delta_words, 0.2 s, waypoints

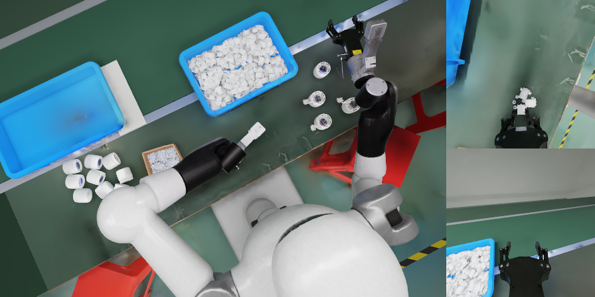R 374 879 437, -17 26 95, 98 0 17, 69. L 17 1114 14, -1 100 0, 72 1 -69, 29. Camera 1132, 0 100 5, 100 0 0

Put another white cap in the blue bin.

R right 0 L down 5 near 1 tipaway 0 close 17
